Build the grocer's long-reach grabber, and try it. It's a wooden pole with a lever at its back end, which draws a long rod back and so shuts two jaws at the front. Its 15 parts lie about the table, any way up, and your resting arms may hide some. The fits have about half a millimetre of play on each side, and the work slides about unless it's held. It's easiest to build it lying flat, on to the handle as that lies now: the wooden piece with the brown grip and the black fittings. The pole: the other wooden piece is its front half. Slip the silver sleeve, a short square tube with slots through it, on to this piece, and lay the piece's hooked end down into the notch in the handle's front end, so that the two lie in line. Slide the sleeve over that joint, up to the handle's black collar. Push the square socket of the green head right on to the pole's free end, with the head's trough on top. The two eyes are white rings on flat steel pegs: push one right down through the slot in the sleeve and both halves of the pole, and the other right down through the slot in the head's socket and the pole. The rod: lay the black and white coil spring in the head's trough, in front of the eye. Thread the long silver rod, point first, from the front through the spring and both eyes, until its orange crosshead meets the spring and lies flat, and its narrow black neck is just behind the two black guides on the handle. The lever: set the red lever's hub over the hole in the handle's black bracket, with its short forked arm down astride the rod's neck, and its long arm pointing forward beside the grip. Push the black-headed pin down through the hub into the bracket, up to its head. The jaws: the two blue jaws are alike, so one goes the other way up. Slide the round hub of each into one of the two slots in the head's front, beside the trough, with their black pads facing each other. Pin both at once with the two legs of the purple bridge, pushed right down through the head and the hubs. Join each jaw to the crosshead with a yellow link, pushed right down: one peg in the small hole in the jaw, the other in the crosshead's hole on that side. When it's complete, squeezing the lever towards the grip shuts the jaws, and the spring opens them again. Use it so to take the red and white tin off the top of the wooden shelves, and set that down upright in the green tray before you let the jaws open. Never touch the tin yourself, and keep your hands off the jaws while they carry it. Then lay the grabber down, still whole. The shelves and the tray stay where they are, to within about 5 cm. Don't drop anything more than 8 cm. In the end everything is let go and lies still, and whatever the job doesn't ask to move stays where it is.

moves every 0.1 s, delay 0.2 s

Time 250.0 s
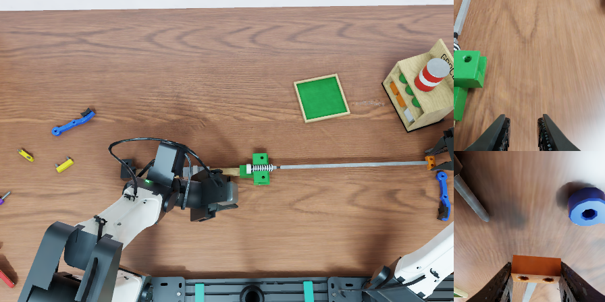C571 R612719314457590497513503401032 L499712294582557498500497400018

R497500499
R498499500
R499499500
R499498500
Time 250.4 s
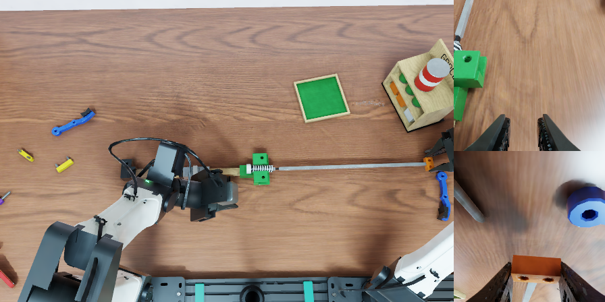C571 R611720313457590496513502401032 L499712294582557498500497400018

R499498501
R499498501
R499498500
hold
R499498500
R499498500
R500498501
R500498501
R500497501
R501497501
R500497501
R501497501
R501498501
R501497501
R499494501 L492496505501500504540
R498490501502499498490 L483491510501500507540
R497489501503499497490 L466481525505500513529
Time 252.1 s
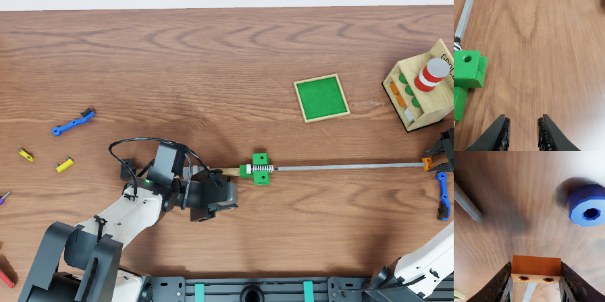C571 R611720313456590496513502401032 L498712293581559497500494400039

R496487502504499497490 L453474537509502517512
R496488503504500497490 L444483544513504521505
R495490502503500498490 L440499545514507524500
R494492501 L442519537510507525500
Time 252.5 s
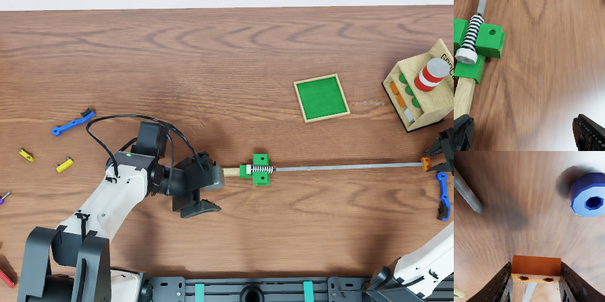C571 R609719314458591497513503401032 L485704302572569498506490401068

R494493502 L445529532508507524500
R494493502 L463532520504506518500
R494493502 L479531511502506513500
R494492502 L492523505502505508500
